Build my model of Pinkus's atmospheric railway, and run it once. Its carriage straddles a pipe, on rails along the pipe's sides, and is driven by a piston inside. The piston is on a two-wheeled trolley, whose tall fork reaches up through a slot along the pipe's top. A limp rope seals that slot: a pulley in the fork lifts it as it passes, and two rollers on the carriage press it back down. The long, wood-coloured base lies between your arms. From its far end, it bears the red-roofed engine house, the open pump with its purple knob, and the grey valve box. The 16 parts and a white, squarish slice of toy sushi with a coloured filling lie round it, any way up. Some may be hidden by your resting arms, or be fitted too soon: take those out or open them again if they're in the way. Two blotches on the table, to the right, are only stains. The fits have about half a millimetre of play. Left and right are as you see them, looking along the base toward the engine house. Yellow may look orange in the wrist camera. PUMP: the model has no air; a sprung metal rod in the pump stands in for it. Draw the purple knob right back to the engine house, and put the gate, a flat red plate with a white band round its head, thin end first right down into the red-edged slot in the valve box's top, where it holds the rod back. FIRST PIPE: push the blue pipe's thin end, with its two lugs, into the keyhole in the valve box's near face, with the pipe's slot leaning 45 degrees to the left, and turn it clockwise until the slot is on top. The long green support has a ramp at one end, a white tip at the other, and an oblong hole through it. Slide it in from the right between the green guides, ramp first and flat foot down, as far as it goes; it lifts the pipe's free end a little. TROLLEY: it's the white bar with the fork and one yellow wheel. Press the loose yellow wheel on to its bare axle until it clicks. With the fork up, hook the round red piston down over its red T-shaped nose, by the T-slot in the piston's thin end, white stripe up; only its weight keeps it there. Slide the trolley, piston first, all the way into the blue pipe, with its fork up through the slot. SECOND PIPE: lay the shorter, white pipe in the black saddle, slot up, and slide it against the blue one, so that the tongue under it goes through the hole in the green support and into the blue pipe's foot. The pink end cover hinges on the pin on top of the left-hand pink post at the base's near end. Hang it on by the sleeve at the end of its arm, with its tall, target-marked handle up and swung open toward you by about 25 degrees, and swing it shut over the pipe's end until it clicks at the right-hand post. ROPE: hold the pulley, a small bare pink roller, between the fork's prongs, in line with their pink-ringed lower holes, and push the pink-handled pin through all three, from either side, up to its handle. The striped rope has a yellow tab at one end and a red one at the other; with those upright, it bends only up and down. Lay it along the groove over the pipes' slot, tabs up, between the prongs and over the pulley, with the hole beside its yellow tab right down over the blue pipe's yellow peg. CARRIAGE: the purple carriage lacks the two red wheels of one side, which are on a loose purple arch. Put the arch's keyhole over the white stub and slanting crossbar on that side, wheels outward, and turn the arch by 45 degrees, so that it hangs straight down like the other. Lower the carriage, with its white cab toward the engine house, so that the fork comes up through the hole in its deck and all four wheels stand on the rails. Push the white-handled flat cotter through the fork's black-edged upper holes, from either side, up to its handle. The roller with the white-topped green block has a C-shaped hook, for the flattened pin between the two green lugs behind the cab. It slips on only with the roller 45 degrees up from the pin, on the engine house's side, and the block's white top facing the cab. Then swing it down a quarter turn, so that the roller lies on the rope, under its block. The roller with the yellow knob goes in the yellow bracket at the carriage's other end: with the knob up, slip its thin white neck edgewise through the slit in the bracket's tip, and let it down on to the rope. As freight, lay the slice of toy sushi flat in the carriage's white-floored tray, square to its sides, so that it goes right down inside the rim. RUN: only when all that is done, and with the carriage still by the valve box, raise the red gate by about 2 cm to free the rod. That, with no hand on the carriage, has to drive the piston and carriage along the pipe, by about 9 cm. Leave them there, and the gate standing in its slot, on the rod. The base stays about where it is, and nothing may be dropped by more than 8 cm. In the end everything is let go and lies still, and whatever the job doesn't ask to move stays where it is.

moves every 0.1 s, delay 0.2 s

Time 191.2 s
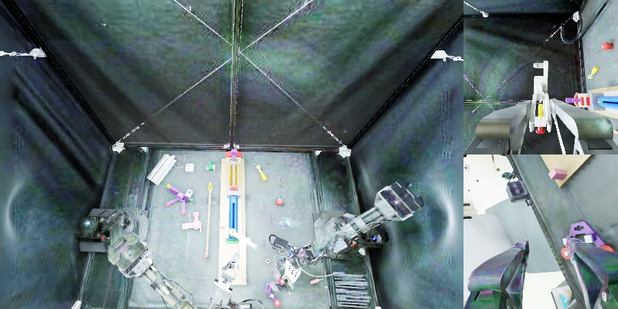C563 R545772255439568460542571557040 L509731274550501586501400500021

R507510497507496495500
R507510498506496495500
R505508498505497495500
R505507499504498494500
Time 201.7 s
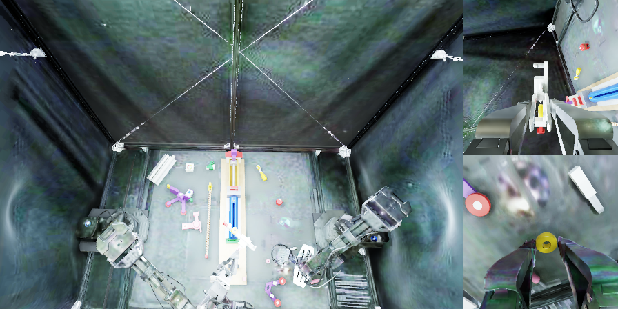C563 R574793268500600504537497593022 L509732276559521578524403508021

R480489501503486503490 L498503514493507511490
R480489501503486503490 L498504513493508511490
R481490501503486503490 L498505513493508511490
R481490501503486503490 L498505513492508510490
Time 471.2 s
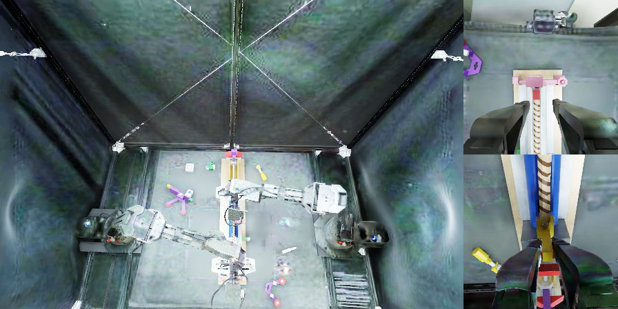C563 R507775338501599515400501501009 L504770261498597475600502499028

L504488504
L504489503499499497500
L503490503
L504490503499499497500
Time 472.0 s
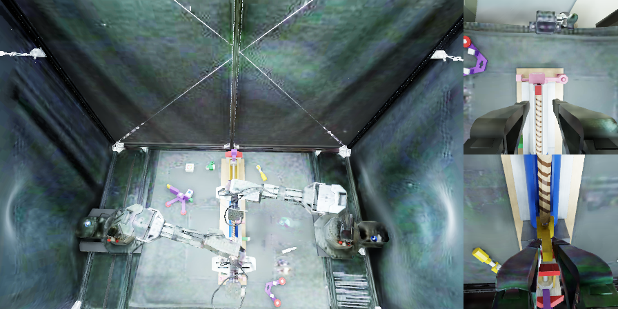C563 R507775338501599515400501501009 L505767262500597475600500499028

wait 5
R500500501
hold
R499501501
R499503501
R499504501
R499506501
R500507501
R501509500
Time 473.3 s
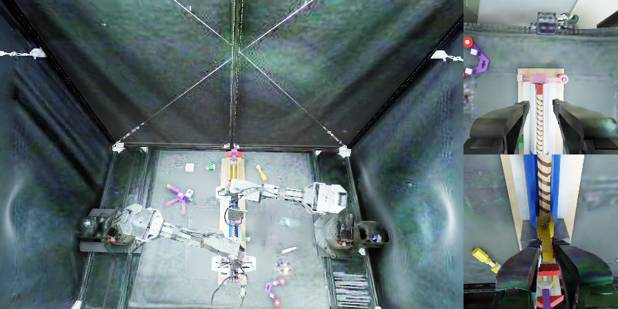C563 R507775338500599515400500501009 L505766262500597475600499499028

R501508500
R501507500
R501507500
R502506501
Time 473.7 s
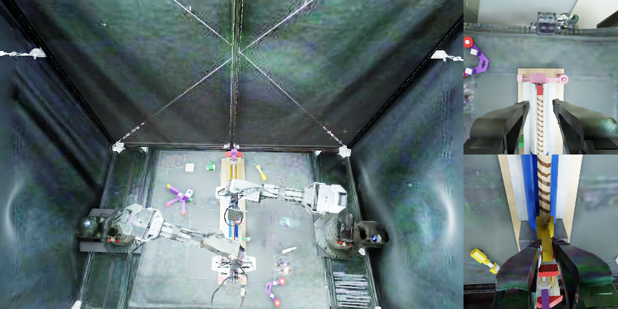C563 R507776338500599515400499501009 L505766262500597475600499499028

R502507501
R502507500
R502506500
R501504501
R501503501
R500502500
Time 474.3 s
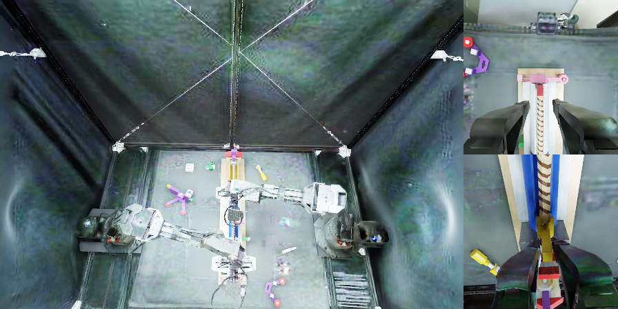C563 R507777338500599515400500501009 L505766262500597475600499499028

hold
hold
hold
hold
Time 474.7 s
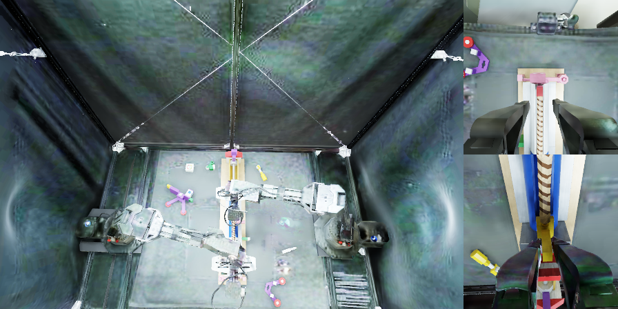C563 R507777338501599515400501501009 L505766262500597475600499499028

hold
R500502500
R500504500
R500504500
R500505500
R500505499
R500504499
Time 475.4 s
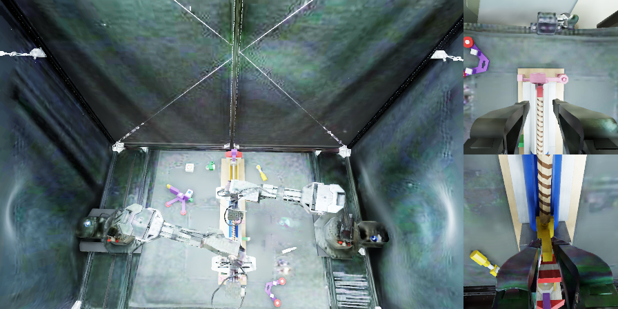C563 R507778339501599515400501501009 L505766262500597475600499499028

R500502499
hold
hold
hold
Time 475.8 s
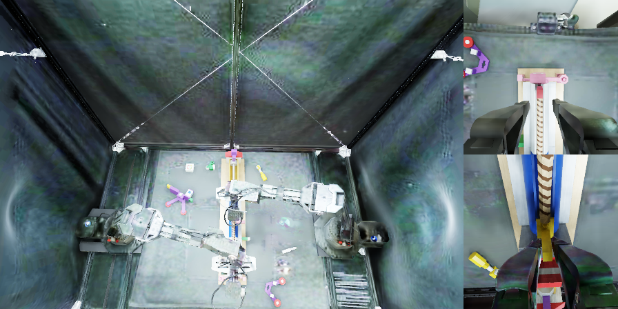C563 R507779339501599515400501501009 L505766262500597475600499499028

hold
R500500500500501500520
R500500500500501500520
R500500500500500500516
hold
R500493499
R500487498
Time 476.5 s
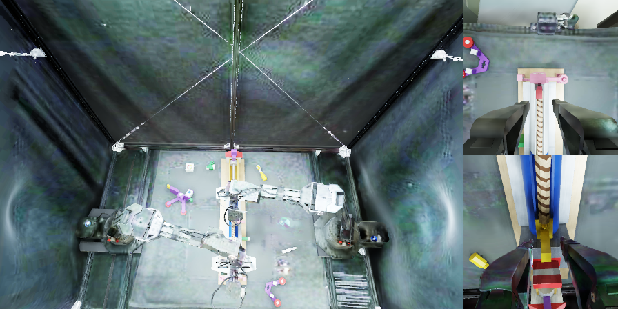C563 R507779339501599514400501502027 L505766262500597475600499499028

R499487499
R497482499
R496477500
R495472499
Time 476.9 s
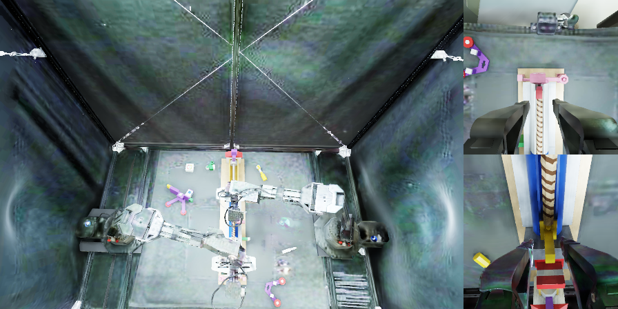C563 R508779338503599514400503502028 L505766262500597475600499499028

R495471499501500503500
R496475500501500503500
R496481500501500503500
R496486501
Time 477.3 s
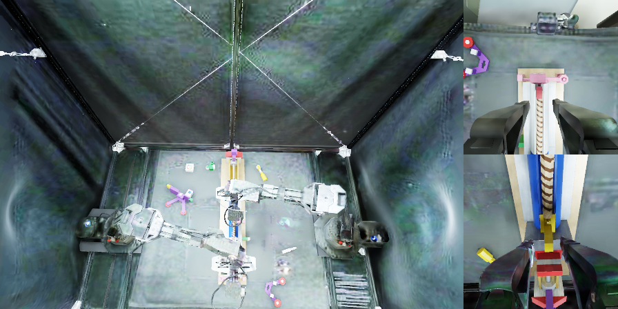C563 R508774337504599514400503502028 L505766262500597475600499499028

R496487501500500503500
R495487502501500503500
R496488502501500503500
R497490502
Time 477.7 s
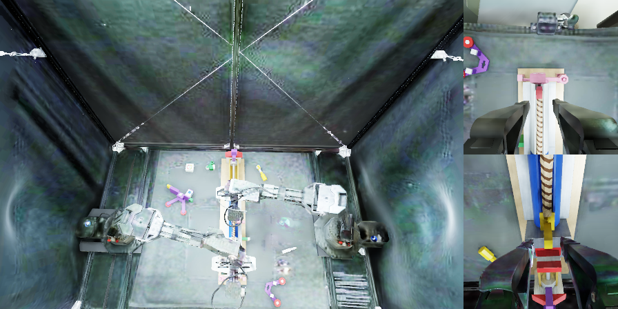C563 R508773337503599514400503502028 L505766262500597475600499499028

R498495500
R499496501
hold
hold
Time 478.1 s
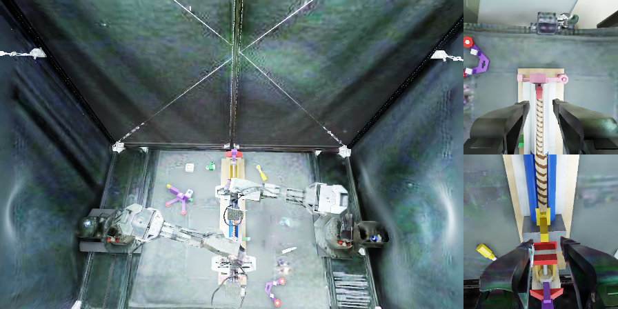C563 R507770337501599514400501502028 L505766262500597475600499499028

hold
hold
L492495511502502500522
L483489522503504499522
L476485531504504499513
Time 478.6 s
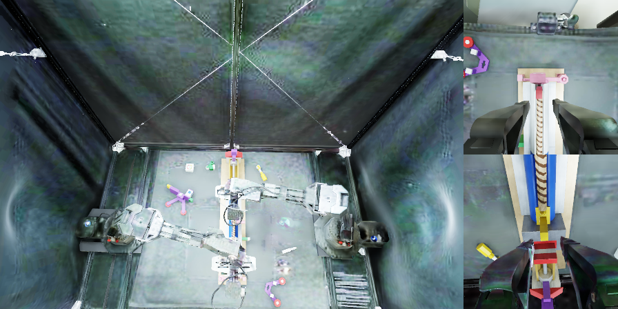C563 R507770337501599515400501502028 L505766262500597475600499499033

L474485534504504499500
L474486533505505500500
L473487533505505501500
L472487533505505501500
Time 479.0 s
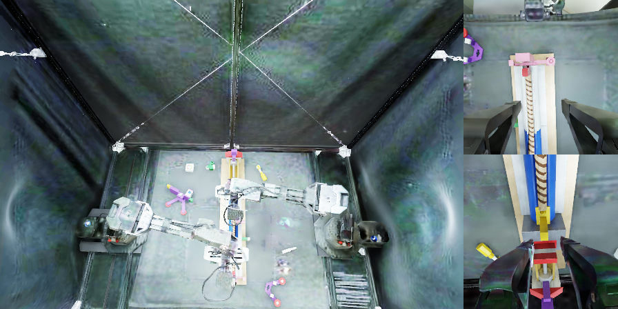C563 R507770337501599515400501502028 L498761272501598479600497494050

L472488533505504500500
L473488533505504500500
L473490533505505501500
L472491533505505501500
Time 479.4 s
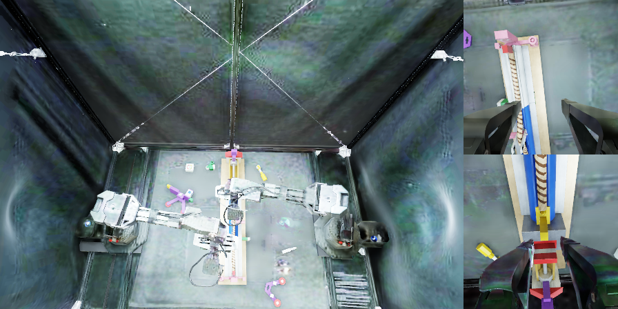C563 R507770337501599515400501502028 L490755283502599484599496488050

L472492534505505501500
L472498534505505501500
L472504534505505501500
L472508535505505502500
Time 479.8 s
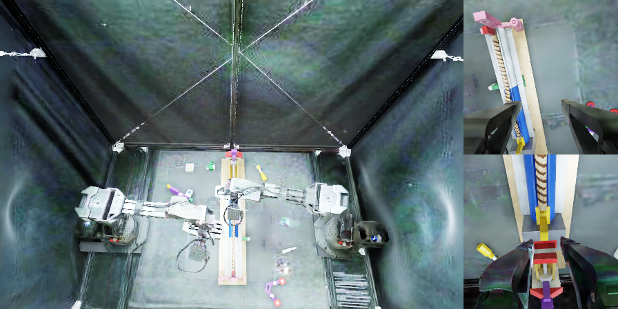C563 R507770337501599515400501502028 L481749294503599489598495481050

L472515533505505502500
L473522532505505501500
L475525531505505501500
L476529531505504501500
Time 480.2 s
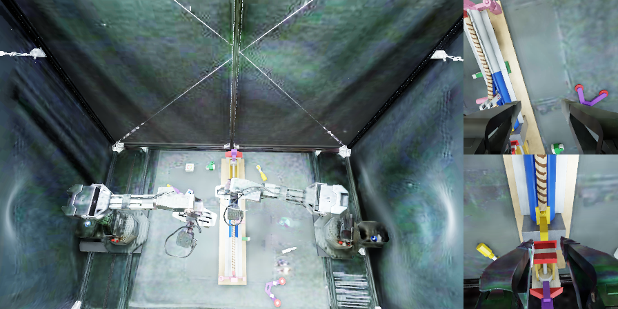C563 R507770337501599515400501502028 L472750306503600494597496475050

L476531530505504502500
L476533528505505502500
L476533528505505502500
L476533528505505502500
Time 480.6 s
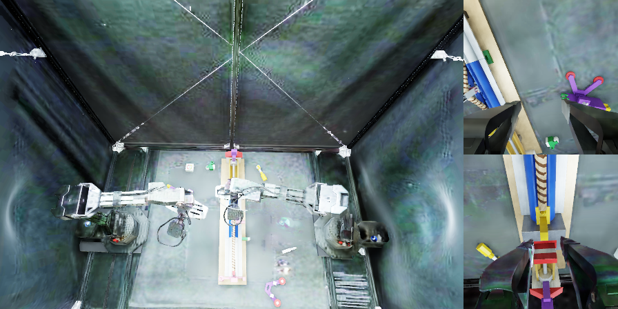C563 R507770337501599515400501502028 L464758316505600500595495469050

L475533529504504502500
L475533529504504502500
L475533529504504502500
L476532526504505503500
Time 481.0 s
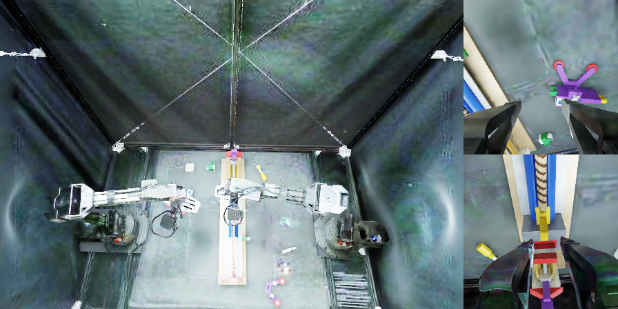C563 R507770337501599515400501502028 L457766326507600505593496463050

L482524517503503503500
L484522514502503503500
L485521512501503503500
L485521513501503503500
